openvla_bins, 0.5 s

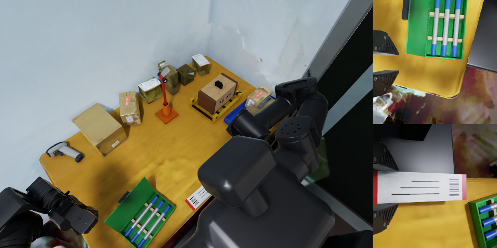R 130 269 953, -26 76 59, -66 -59 47, 56. L -333 342 713, 7 60 80, -54 70 -48, 27. Camera 1002, 0 -56 -83

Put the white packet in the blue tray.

166 87 148 93 169 149 35 128 128 128 128 128 128 63
